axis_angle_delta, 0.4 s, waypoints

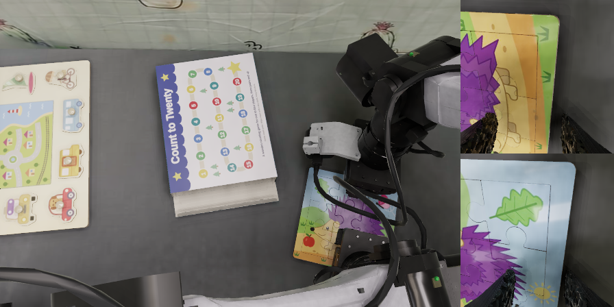R 216 -173 18, -25 5 -97, 94 -24 -26, 38. L 99 -146 19, 22 -5 -97, -95 23 -23, 49. Camera 80 24 620, 29 -1 -96, -1 -100 0

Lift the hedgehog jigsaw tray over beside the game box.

right position: -2.6 0.1 0.0; rotation: -0.01 1.00 -0.07 5.1; gripper: 3.7
left position: 2.7 -0.2 -0.2; rotation: -0.08 -0.95 0.31 4.3; gripper: 4.9
